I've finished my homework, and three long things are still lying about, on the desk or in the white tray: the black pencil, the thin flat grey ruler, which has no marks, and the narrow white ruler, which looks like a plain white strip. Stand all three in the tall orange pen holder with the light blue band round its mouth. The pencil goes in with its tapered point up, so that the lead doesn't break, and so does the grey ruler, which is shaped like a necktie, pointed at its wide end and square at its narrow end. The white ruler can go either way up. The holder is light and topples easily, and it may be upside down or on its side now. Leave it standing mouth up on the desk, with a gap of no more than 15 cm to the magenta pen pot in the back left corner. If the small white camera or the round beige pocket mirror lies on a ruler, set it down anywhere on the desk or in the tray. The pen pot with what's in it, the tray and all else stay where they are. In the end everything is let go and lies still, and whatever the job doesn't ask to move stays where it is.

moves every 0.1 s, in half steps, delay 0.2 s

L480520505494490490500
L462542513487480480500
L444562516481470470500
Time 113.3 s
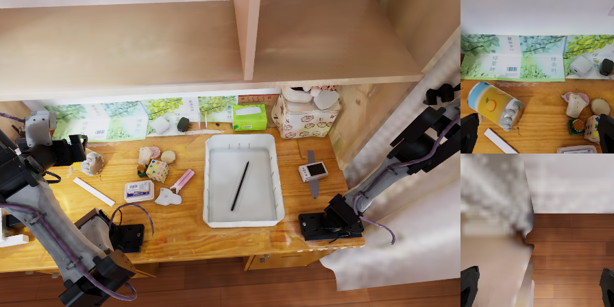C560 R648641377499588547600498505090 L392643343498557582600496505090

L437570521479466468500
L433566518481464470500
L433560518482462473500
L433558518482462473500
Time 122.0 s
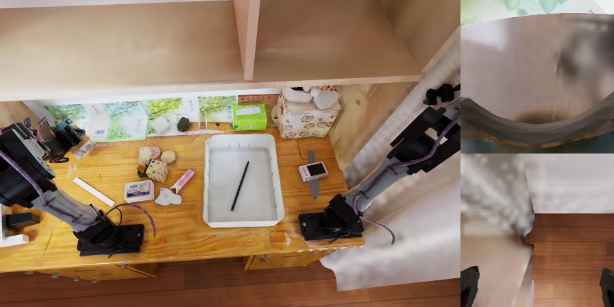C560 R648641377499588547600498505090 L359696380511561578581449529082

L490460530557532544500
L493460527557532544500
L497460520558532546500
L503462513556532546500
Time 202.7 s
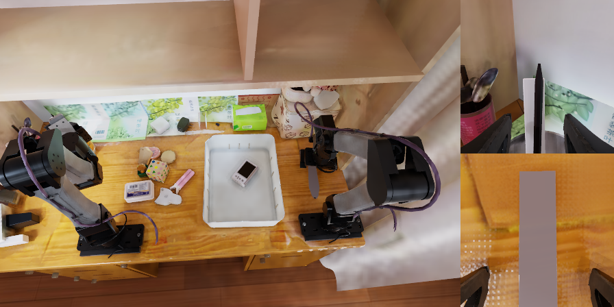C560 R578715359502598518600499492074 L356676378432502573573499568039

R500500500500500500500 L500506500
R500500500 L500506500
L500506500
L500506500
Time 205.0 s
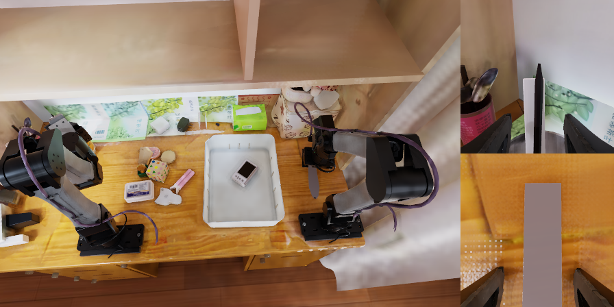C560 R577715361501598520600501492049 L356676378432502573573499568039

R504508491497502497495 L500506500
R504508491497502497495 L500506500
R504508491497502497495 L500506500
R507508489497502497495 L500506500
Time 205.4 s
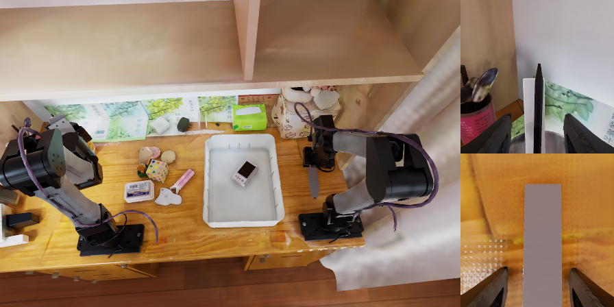C560 R577715361501598521600501492043 L356676378432502573573499568039

R507508489496502499495 L500506500
R507508489497502497495 L500506500
R505508489496502499495 L500506500
R503508488496500499495 L500506500
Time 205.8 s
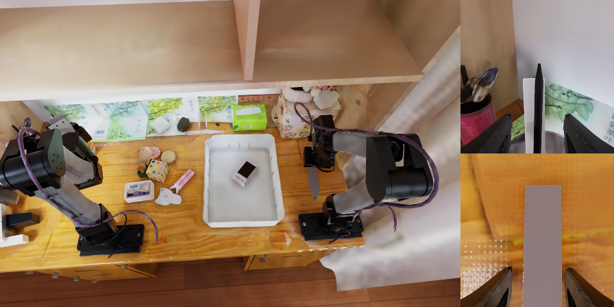C560 R577715361501598521600501492037 L356676378432502573573499568039

R503508488496500499495 L500506500
R503508488496500499495 L500506500
R503508488496500499495 L500506500
R503508488496500499495 L500506500
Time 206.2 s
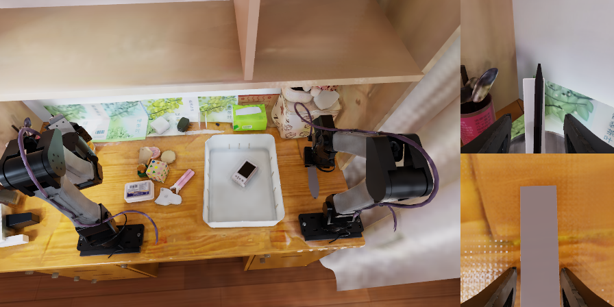C560 R577715362501598521600501492031 L356676378432502573573499568039

R503508488496500499495 L500506500
R503508488496500499495 L500506500
R503508488496500499495 L500506500
R503508488496500499508 L500506500
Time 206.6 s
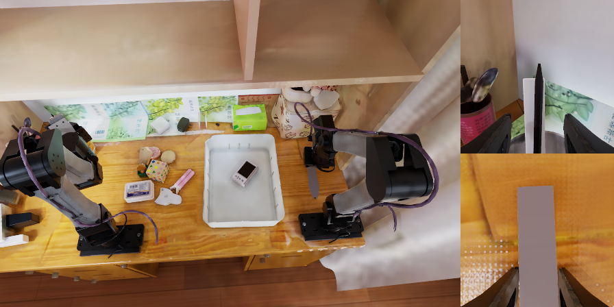C560 R577715362501598521600501492028 L356676378432502573573499568039

R503508488 L500506500
R503508488 L500506500
R504508486 L500506500
R503508488 L500506500
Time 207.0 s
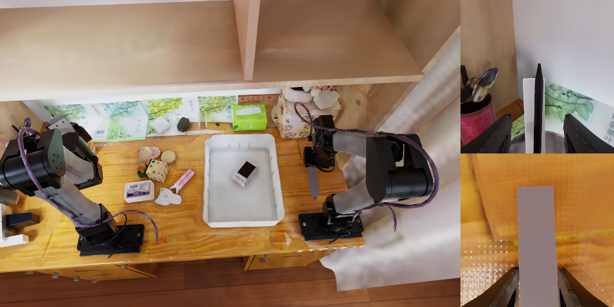C560 R577715362501598521600501492028 L356676378432502573573499568039

R503508488 L500506500
R503508488 L500506500
R503508488 L500506500
R503488488 L500490500
R503466488 L500474500
R498448491497504503500 L520468478
R492430498500506508500 L542460459
R491440510504506509500 L536460464507502504500
R478446507504508517500 L549456469510508511500
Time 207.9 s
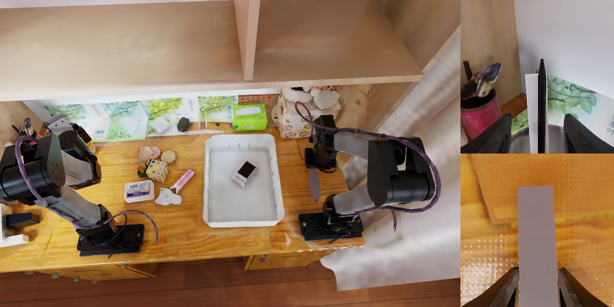C560 R577713359501599517600500492028 L357676376432508572573502569039

R465452501502510523500 L558452474510512517500
R456450501502510525500 L569446473511514520500
R449444505505510528500 L576432485517518521500
R441444505505508530500 L576432495517520523500
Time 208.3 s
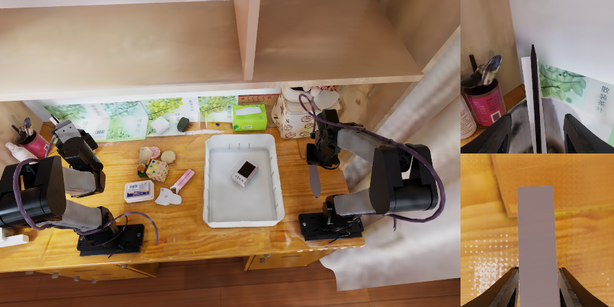C560 R575706358496599516599506488028 L368675370436509576577508564039

R435442504505508530500 L583436499515522522500
R447452505504506524500 L556444498516516517500
R445450504504506526500 L558442499517516515500
R442448501503506528500 L565442498517518515500
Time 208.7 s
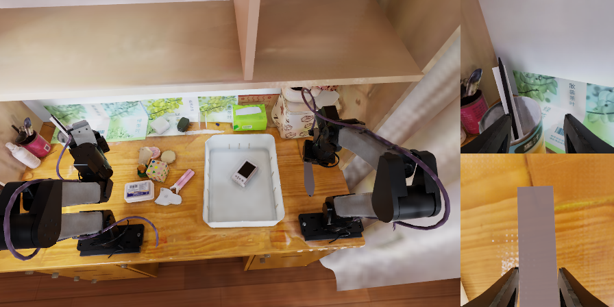C560 R568701358486598516597517485028 L381671370446503584583516553039

R434442501505506530500 L585438499518524517500
R445448506506506524500 L561444497520516511500
R445448504506506526500 L555446494518516511500
R440448501503506528500 L564440492520518509500
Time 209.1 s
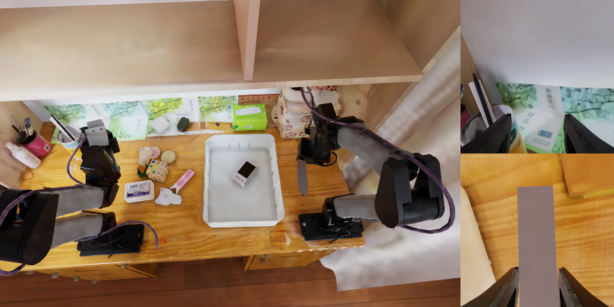C560 R561697356477596516595525483028 L393668371456501590587524543039

R432440499503504530500 L581436490522524510500
R443446504506504526500 L560444491519518507500
R443446504504504526500 L555446485519516507508
R440446499503504528500 L563442481521518506508
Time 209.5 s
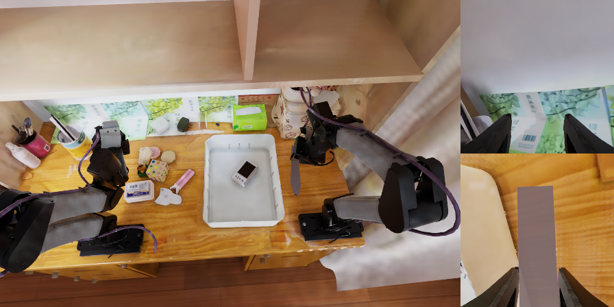C560 R555694355470594514593532481028 L403666370465499594589529534039

R429440496502502532500 L582444480519526507505
R442446501503504528500 L556448484520518501500
R440446501503504528500 L551444478521518499505
R436446498501504529500 L561446472520520501500
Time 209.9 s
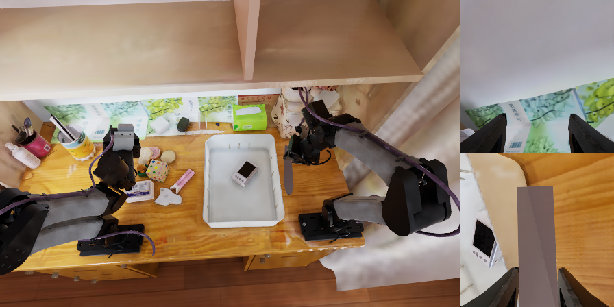C560 R548690353461591512589541480028 L416664368478497598590538521047

R427440495502502533500 L579444465520528501500
R439444505505502528500 L554448475519520497500
R437444504505502530500 L547448471519518497500
R431446503502502532500 L553448464517520496500
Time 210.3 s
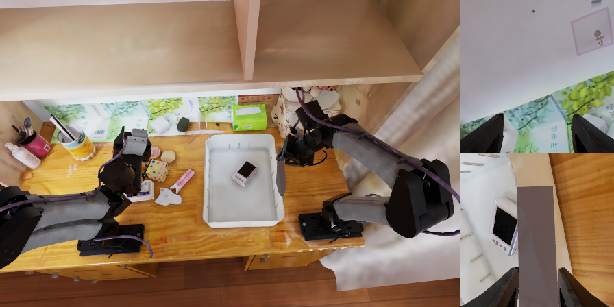C560 R541688350454588509585547477028 L427663365492495600589544509051

R424446497499500535500 L571446457517528496500
R420444496499500537500 L573448451517530496508
R419446493497500536500 L568454452515528498508
R419448493497500536500 L566454451515528498505
